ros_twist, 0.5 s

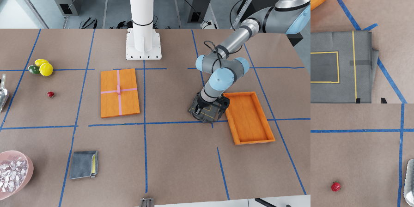R 438 -711 219, -5 12 -99, -2 -99 -12, 88. L 552 288 83, 0 0 -100, 83 -55 0, 33. Camera 848 4 825, -42 6 -91, 5 100 4

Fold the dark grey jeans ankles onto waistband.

right_twist: {linear: {x: 0.000, y: 0.000, z: 0.000}, angular: {x: 0.00, y: 0.00, z: 0.00}}
right_gripper: {position: 0.088}
left_twist: {linear: {x: -0.001, y: 0.020, z: -0.058}, angular: {x: -0.01, y: -0.01, z: 0.08}}
left_gripper: {position: 0.032}
